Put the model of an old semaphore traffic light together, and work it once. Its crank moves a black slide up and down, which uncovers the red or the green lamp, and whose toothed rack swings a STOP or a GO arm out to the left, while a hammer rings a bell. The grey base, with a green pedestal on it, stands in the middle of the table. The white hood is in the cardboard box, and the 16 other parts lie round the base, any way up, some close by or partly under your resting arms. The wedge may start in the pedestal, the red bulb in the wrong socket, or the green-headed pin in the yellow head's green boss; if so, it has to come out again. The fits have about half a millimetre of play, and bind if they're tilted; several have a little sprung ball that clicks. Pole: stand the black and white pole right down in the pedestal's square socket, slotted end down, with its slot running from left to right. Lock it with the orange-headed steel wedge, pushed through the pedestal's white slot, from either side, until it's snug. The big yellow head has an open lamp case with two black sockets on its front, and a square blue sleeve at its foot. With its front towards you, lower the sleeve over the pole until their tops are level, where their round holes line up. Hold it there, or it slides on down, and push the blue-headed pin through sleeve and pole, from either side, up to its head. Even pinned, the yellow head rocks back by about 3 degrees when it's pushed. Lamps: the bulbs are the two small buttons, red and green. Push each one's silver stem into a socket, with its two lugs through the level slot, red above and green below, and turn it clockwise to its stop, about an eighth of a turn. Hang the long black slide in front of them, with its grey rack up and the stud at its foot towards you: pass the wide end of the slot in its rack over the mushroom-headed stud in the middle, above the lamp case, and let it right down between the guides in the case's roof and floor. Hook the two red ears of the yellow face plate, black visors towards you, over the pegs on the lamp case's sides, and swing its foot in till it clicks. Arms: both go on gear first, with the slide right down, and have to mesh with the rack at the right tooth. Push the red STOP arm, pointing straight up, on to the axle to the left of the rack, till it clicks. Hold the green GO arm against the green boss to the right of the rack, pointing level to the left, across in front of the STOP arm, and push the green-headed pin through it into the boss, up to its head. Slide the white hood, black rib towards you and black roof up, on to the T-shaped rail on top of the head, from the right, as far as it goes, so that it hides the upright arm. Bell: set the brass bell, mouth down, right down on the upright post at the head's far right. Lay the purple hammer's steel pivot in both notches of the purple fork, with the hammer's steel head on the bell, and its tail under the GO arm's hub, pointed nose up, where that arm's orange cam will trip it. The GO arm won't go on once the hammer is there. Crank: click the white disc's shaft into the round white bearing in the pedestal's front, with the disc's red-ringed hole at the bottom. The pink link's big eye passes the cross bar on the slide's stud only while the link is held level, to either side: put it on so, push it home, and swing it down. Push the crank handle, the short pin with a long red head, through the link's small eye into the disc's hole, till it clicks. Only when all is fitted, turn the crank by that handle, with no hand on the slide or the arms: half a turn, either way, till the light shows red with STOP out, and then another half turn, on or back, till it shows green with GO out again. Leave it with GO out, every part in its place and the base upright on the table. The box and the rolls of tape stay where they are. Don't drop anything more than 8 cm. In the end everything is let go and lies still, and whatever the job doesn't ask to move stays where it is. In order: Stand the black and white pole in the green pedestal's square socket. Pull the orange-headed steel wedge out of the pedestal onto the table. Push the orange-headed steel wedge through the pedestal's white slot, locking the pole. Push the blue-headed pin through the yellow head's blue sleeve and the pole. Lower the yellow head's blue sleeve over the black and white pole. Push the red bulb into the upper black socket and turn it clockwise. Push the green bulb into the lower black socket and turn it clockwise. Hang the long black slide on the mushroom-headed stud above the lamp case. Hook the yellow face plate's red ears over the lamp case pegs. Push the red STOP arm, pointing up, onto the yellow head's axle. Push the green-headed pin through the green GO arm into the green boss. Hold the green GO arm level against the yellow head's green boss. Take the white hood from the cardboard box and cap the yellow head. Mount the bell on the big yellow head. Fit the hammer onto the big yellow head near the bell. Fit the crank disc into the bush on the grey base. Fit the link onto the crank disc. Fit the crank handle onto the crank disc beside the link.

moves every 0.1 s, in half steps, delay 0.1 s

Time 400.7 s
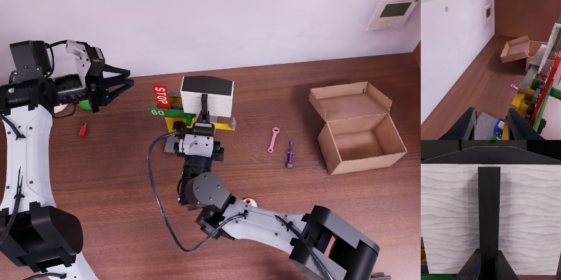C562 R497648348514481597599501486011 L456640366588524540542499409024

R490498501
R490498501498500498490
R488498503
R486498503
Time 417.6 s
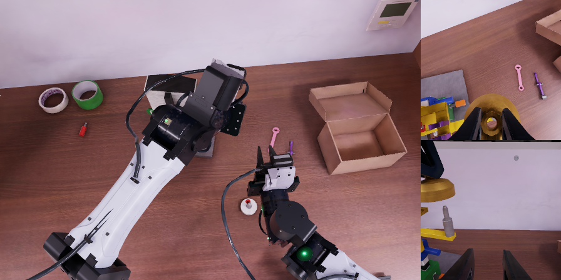C562 R529661332491496599600500509024 L512650353532568566591497460016

L504516494502510504490
L500492494504506500490
L498476494506504498490
L498474494506504496490
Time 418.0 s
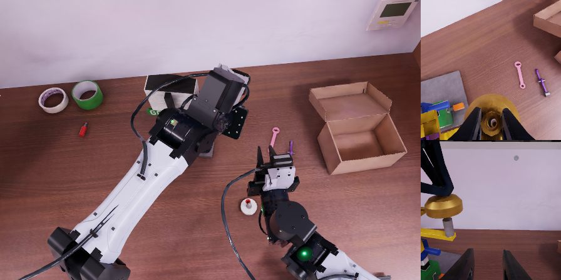C562 R529661332491496599600500509024 L512655353532570564590499457016

L498474494504504496490
L498472494504504496490
L496472494504502496490
L496472494
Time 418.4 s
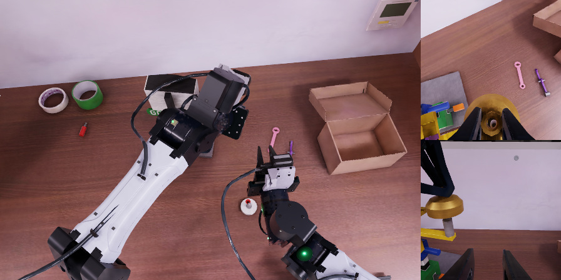C562 R529661332491496599600500509024 L513655353532570563590499456016

L496472496
L496478496
L498484500
L500490500
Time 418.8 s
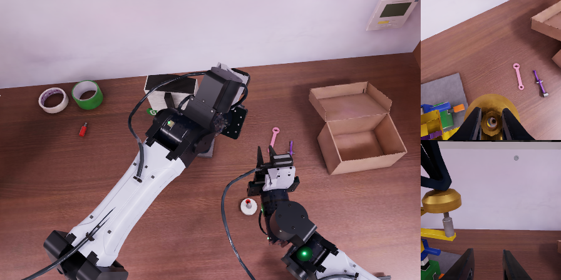C562 R529661332491496599600500509024 L512653353533569564590498456016

L500494502
hold
hold
hold
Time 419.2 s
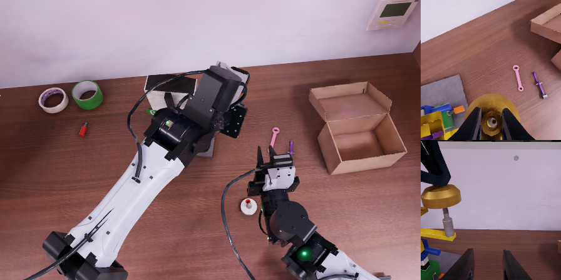C562 R529661332491496599600500509024 L512651353533568565590498456016

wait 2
L504506498
L506510496502500502490
L508518496
L510524495502502504490
L506532492500500506490
L504534492500500508490
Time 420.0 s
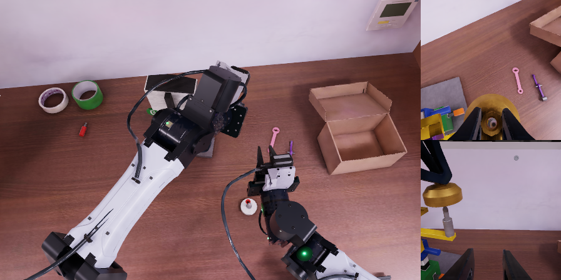C562 R529661332491496599600500509024 L512652353534567566590498456016

L504528492500500506490
L506522492
L506516492
L506516492
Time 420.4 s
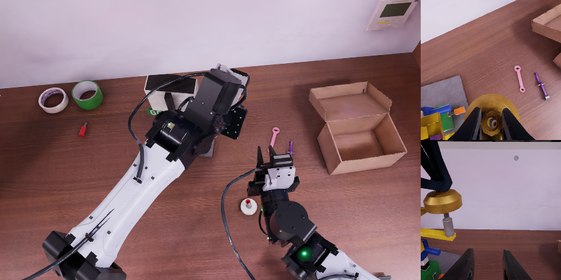C562 R529661332491496599600500509024 L512653353533568566590499456016

L506522492
L504526494
L502528494
L502526496
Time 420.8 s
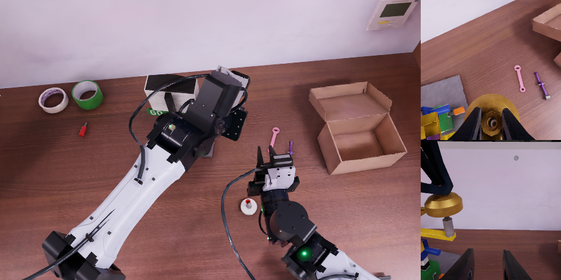C562 R529661332491496599600500509024 L512655353533568566590499456016

L500524498
L500522498
L500518496
L498516496
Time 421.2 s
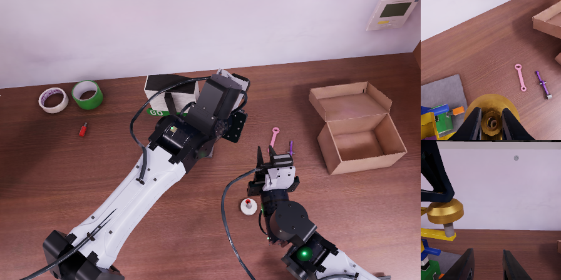C562 R529661332491496599600500509024 L512657353533568566590500456016

L500512496
L500512498
L500512498
L500512498
L500512498
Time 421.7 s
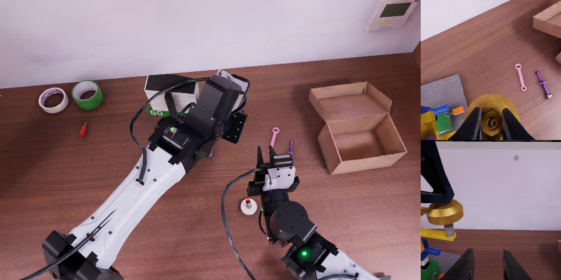C562 R529661332491496599600500509024 L512657353533567566590500455016

L500512498
L500510500
L498508500
L498506502
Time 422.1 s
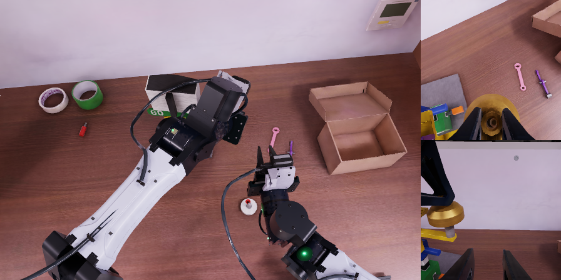C562 R529661332491496599600500509024 L513658353533568566589500455016

L498506502
L498506502
L498506502
L498506502
L498506502
L498506502
L498506502
L498506500
L498506500
L498506500
L500506500
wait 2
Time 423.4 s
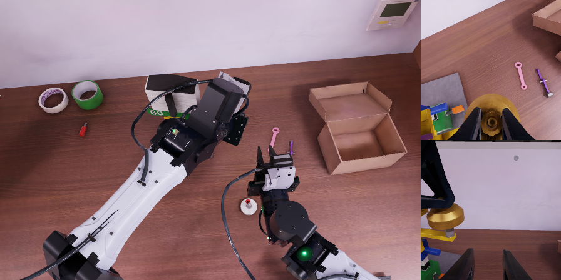C562 R529661332491496599600500509024 L513658352533568566589500455016

hold
L504502498
L508506496498500502490
L508508498
L506512500498500504490
L508514500
L508516500
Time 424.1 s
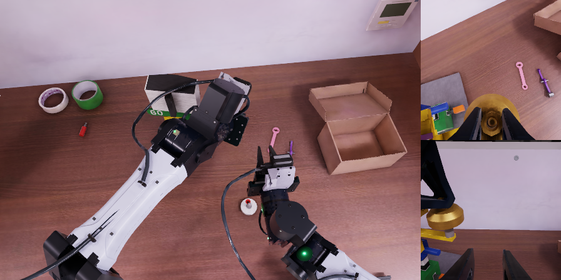C562 R529661332491496599600500509024 L513658352532568566590502456016

L508516500
L508516500
L508518500
L508516500
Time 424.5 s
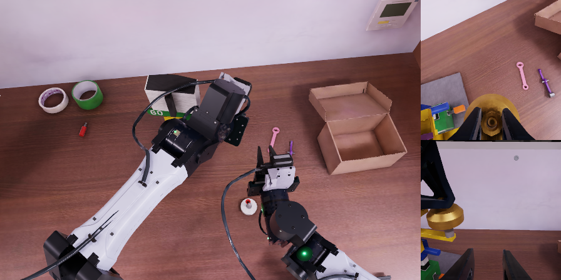C562 R529661332491496599600500509024 L513659352531568566590502456016

L508514500
L506506498
L506496496
L506494496
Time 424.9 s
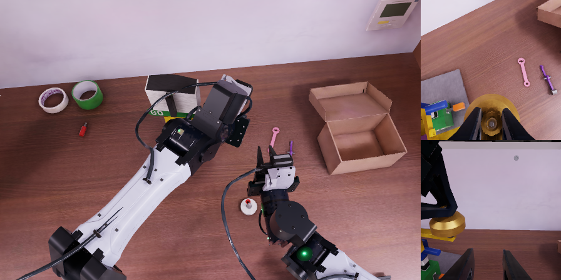C562 R529661332491496599600500509024 L513662353530570565590503456016

L506498496502502500490
L508504498
L506506498
L506508498502502502490
L506510498
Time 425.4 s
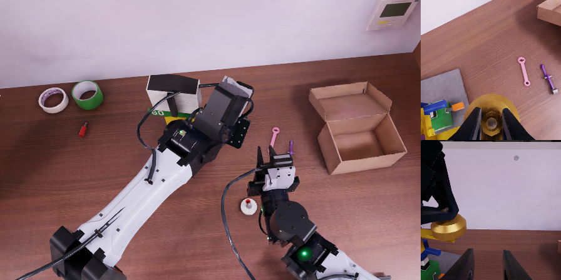C562 R529661332491496599600500509024 L514663352529570565590503456016

L506508498
L504506498
hold
hold
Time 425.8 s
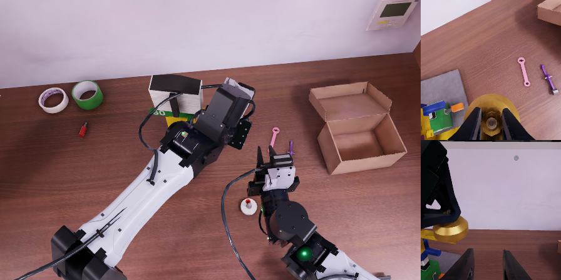C562 R529661332491496599600500509024 L514663352529570566589504455016

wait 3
R511512509488502499500 L500502500500500500514
R523524517476502501500 L500502500500500500513
R542534535457506509500 L500500500500500500511
R551522547447508521500 L500496500
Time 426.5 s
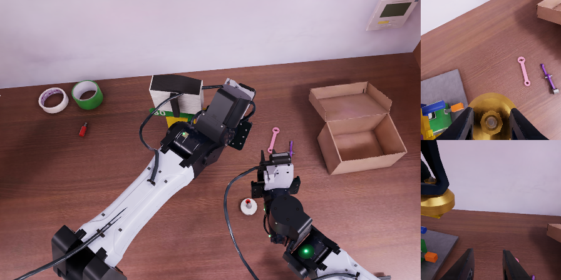C562 R535672335496517599599490505024 L514664352529570565589504455028

R553524557440510528500
R546536563436508530500
R542548565432506530500 L498494498
R540550565430506528500 L496490494
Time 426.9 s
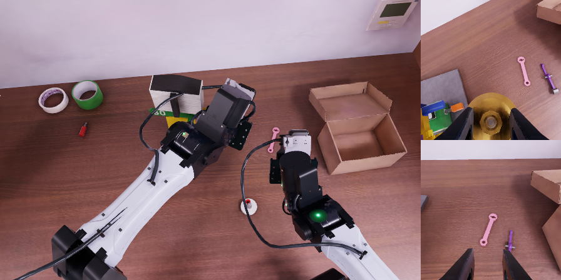C562 R549684343507557582600496495024 L514664352529570565589504455028

R540550567430506526500 L493484488
R542550571430508524500 L491478481
R546552573431508520500 L486466471
R549554575433508516500 L480456463
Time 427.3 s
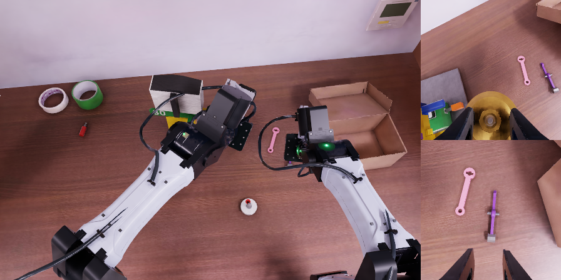C562 R559696350507587548599500487024 L514664351529570565589505455028

R548558571441506512500 L480444463
R546564569447506511500 L478440465504498494500
R529558552467502508500 L482446473504498494500
R516550541486500505500 L485454479504496494500
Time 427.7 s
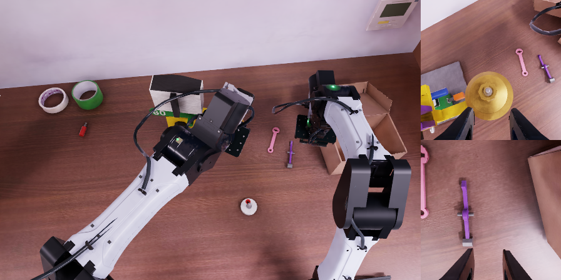C562 R569709359504599509598498480024 L512660346529572564589506454028

R501520522 L489462487504496494500
R497500516 L493464492504496494500
R497494512 L492464494504496494500
R497494510 L492462494506496492500
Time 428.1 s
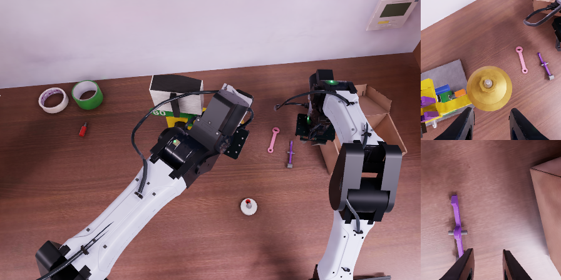C562 R570714362503600505598498480024 L511660345528572563588506454028

R497494510 L494462496506496492500
R497496510 L494462496506496492500
R500498508 L494466498506498492500
L496474498504498494500
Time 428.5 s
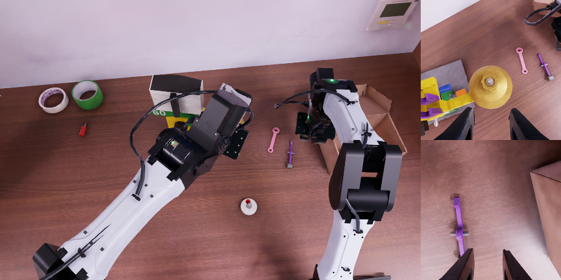C562 R570713363503600506598499480024 L511657344528571565589506455028

L498484500
L500490502
L500496502
hold
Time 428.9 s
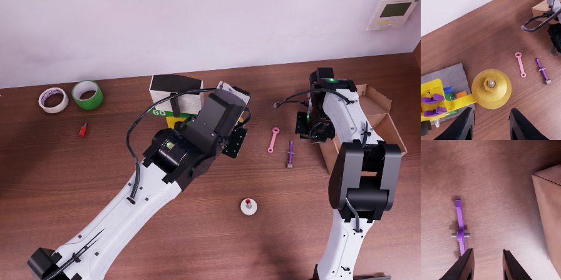C562 R570713363502600506598499481024 L511655344529569566589505455028

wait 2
R482506503500498500500
R464510506
R447524509
R435534512500498500500
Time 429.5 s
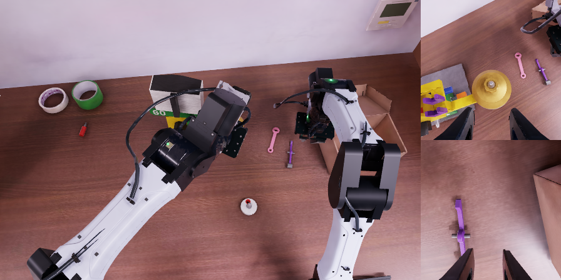C562 R568715363502600505598499481024 L511654344529569566589505455028

R447528509
R468534502
R484538501
R488536495
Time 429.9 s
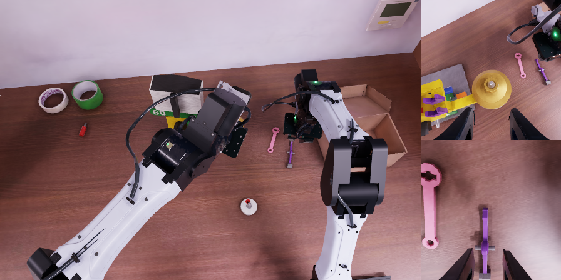C562 R563718366502600507599499483024 L511654344529569566589505455028

R487532483494502500500
R487524481494502500500
R487518483
R487516483
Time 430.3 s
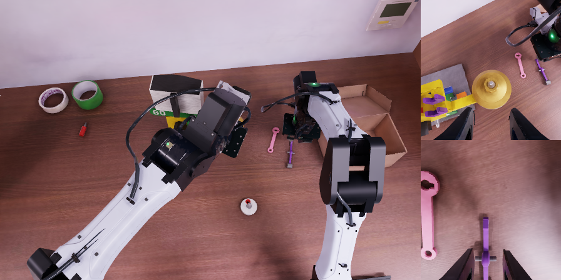C562 R563720367502600507598499482024 L511654344529569566589505455028

R489522485
R491526487
R494526494
R496528494
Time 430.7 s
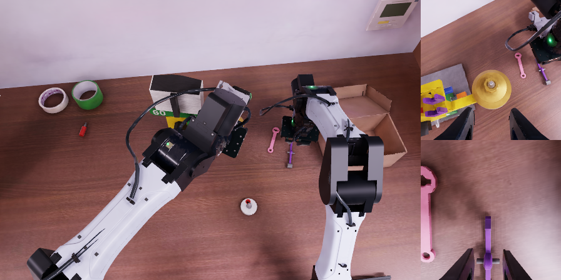C562 R562723366502600507598499482024 L511654344529569566589505455028

R496528494
R496526494
R496526494
R496526494
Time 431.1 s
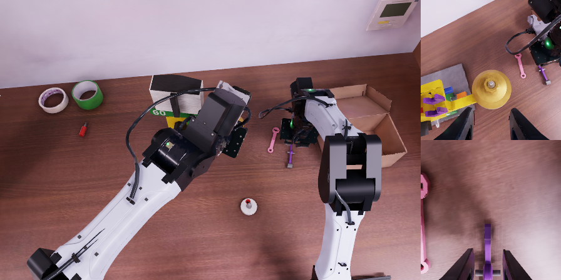C562 R562726366502600507598499482024 L511654344529569566589505455028

R496522494
R496516492
R496510494
R498508494
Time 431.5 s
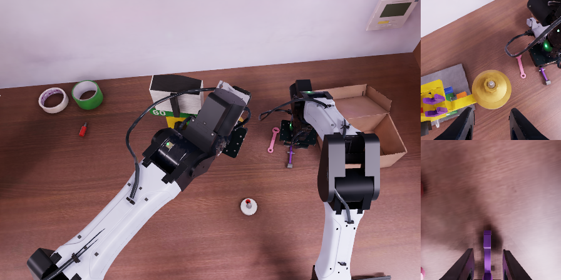C562 R562728366502600506598499482024 L511654344529569566589505455028

R498508494
R496508494
R498506496
R498504498
